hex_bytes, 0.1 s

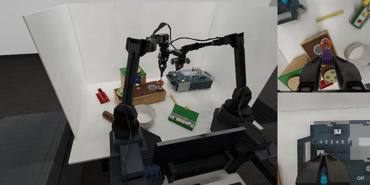R 325 519 1033, -7 94 32, 99 2 16, 0. L 155 411 817, 5 100 0, -9 0 -100, 23. Camera 664, 0 59 81, 100 0 0

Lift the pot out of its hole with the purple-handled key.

800800800800800800FFF7FF80081F800800800FFF
